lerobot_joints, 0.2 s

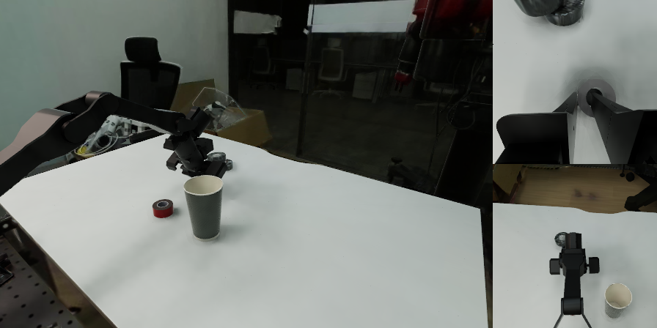R joints 5 156 130 -36 0 -1, 618 56 25, 47 4 -88, 10 -100 0, 13. Camera 78 -471 432, 75 51 -43, 57 -82 1
{"j1.pos": 5.2, "j2.pos": 156.2, "j3.pos": 130.0, "j4.pos": -35.7, "j5.pos": -0.1, "j6.pos": -0.5, "grip.pos": 15}

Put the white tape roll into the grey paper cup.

{"j1.pos": 5.2, "j2.pos": 155.1, "j3.pos": 130.7, "j4.pos": -37.1, "j5.pos": -0.1, "j6.pos": -0.6, "grip.pos": 3}
